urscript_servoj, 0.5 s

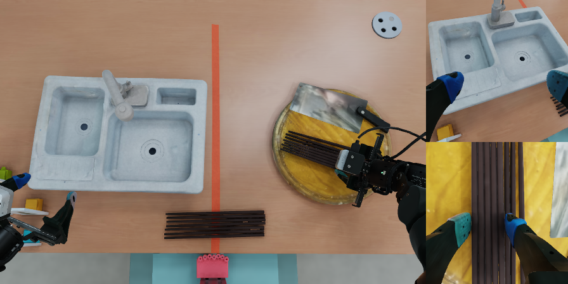R joints 35 51 -68 37 -1 36 32, 293 -309 54, 35 41 -84, 92 -34 22, 34. L joints 65 -52 -43 105 -59 -33 7, 224 300 232, 79 -36 -50, -36 -93 11, 92. Camera 150 1 869, 24 -1 -97, -1 -100 0
servoj([0.6121, 0.8973, -1.1812, 0.6527, -0.0130, 0.6350, 0.5573]) # right
rq_move(161) # right
servoj([1.1340, -0.9051, -0.7447, 1.8250, -1.0381, -0.5831, 0.1248]) # left
rq_move(0) # left

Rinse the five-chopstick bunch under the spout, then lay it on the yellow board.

servoj([0.6515, 0.7926, -1.2299, 0.4342, -0.0694, 0.6206, 0.6739]) # right
rq_move(124) # right
